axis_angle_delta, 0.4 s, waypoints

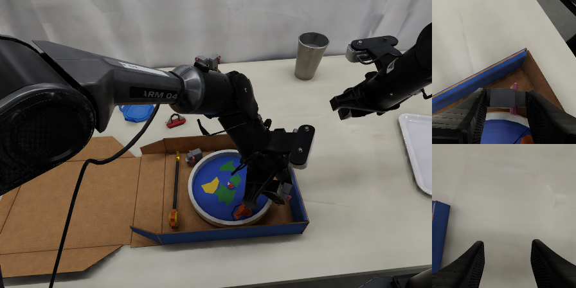R 318 -266 165, 41 5 -91, 13 -99 0, 41. L 191 -100 100, -25 -46 -85, -86 51 -3, 36. Camera -49 37 548, 63 -4 -78, -9 -100 -2

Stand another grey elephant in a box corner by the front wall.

right position: 0.0 0.0 0.0; rotation: 0.17 0.94 0.28 0.1; gripper: 4.2
left position: -1.0 -0.2 -1.8; rotation: -0.17 0.82 -0.55 1.7; gripper: 0.0
